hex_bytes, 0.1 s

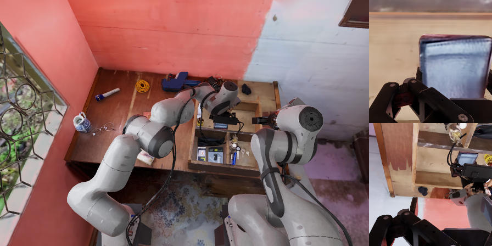R 345 832 481, -1 87 49, -100 -1 0, 88. L 213 1172 670, 0 100 0, -99 0 14, 80. Camera 1224, 0 87 49, 100 0 0

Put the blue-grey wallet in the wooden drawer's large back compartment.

8008008008008008000008047FC85C8077FF8003E6
